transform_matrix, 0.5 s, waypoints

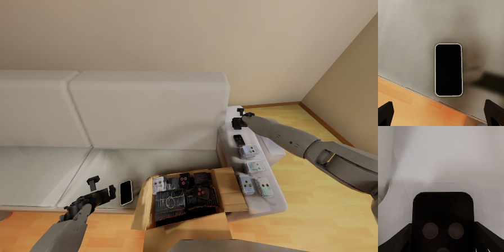R 786 -316 277, 56 -2 -82, -2 -100 2, 59. L 314 516 235, 47 18 -87, 36 -93 0, 89. Base. Camera 158 59 971, 66 0 -75, 0 -100 0
right matrix: 0.825 -0.019 0.565 0.786 -0.006 -1.000 -0.025 -0.316 0.565 0.017 -0.825 0.277; gripper: 0.059
left matrix: 0.807 0.361 0.467 0.314 0.312 -0.933 0.181 0.516 0.501 0.000 -0.865 0.235; gripper: 0.089
base: 0.000 0.000 0.000

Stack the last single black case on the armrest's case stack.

right matrix: 0.820 0.102 0.564 0.679 0.079 -0.995 0.065 -0.300 0.568 -0.009 -0.823 0.281; gripper: 0.027
left matrix: 0.807 0.360 0.468 0.314 0.311 -0.933 0.182 0.516 0.502 -0.001 -0.865 0.235
